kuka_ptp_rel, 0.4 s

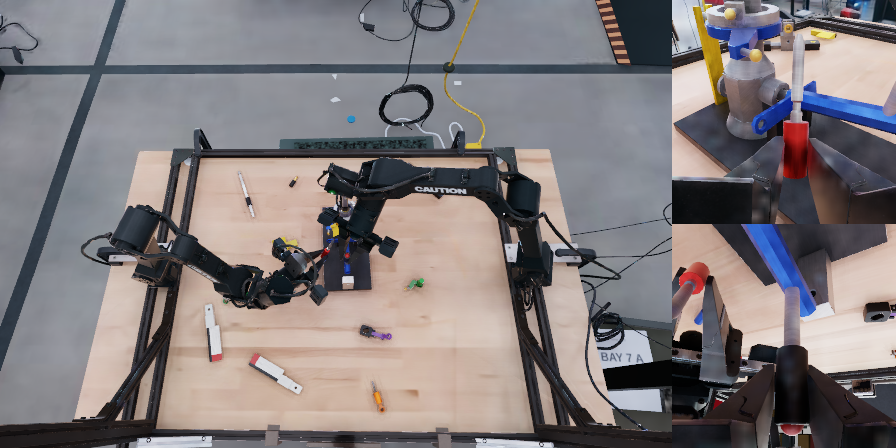R joints -15 118 98 -58 -39 107, 6 -8 137, -56 33 -76, -47 -88 -4, 16. L joints -15 109 36 43 -54 -22, 33 53 75, 64 -71 -30, -75 -66 -4, 13. Camera -300 -2 1023, 40 2 -92, 1 -100 -2

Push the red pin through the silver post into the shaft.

R: PTP_REL {A1 2.56, A2 -1.43, A3 -2.65, A4 3.15, A5 5.46, A6 0.98}
R: GRIP(0.0)
L: GRIP(0.0)
